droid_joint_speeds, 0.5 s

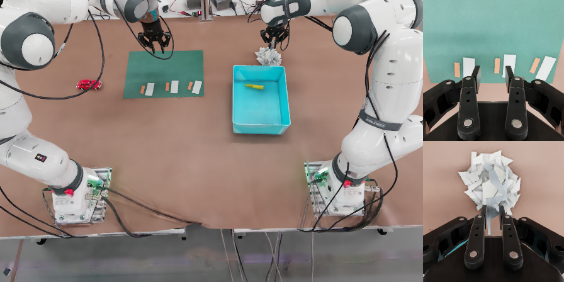R joints 17 34 0 -96 -3 129 23, 645 -332 103, -2 -5 -100, -4 -100 5, 20. L joints -23 22 -7 -104 3 126 -31, 556 205 185, 0 0 -100, -1 -100 0, 36. Camera -305 -22 1028, 43 0 -90, -3 -100 -2

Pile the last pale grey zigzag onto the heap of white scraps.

[0.00, 0.10, 0.00, 0.00, -0.01, 0.10, 0.00, 1.00, 0.00, 0.00, 0.00, 0.00, 0.00, 0.00, 0.00, 0.59]
